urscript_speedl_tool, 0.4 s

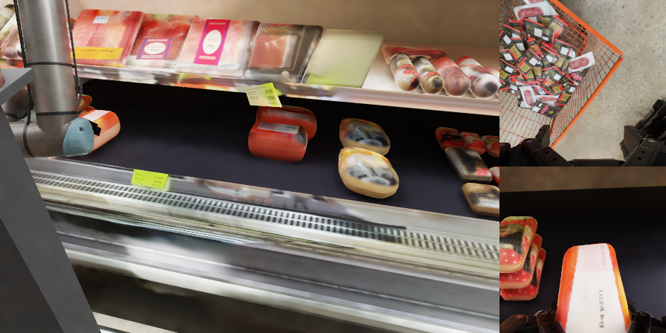R -459 435 837, 22 67 71, 95 0 -30, 70. L -641 -288 -279, -47 88 -8, 14 -2 -99, 87. Camera 508, 0 55 83, 100 0 0

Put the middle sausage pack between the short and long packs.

speedl(in_tool([0.002, 0.002, -0.018, 0.00, 0.00, 0.00]), a=5) # right
rq_move(168) # right
speedl(in_tool([0.000, 0.000, 0.000, 0.00, 0.00, 0.00]), a=5) # left
rq_move(1) # left
